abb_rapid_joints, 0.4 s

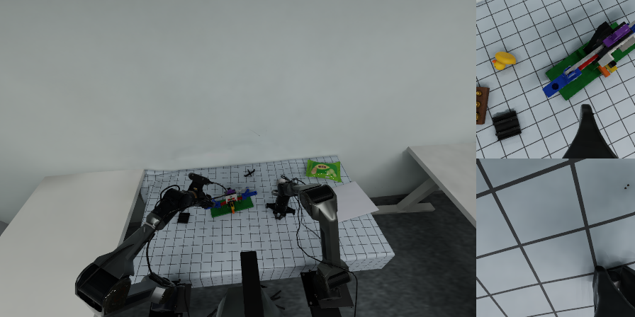R joints 15 126 -66 9 43 26, 313 -197 19, -16 5 -99, -33 -94 0, 13. L joints -26 74 -57 0 43 -1, 303 148 271, 48 -25 -84, -45 -89 1, 39. Camera -113 7 984, 66 -1 -75, -5 -100 -3
T_ROB_R: MoveAbsJ [15.4,126.1,-65.6,9.0,42.7,25.5], vmax, fine, tool0;
T_ROB_R: g_MoveTo 12.7;
T_ROB_L: MoveAbsJ [-26.1,74.3,-57.0,0.5,43.4,-0.9], vmax, fine, tool0;
T_ROB_L: g_MoveTo 39.1;

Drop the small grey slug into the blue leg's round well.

T_ROB_R: MoveAbsJ [15.8,124.8,-65.5,8.8,43.9,25.8], vmax, fine, tool0;
T_ROB_R: g_MoveTo 0.0;
T_ROB_L: g_MoveTo 39.2;
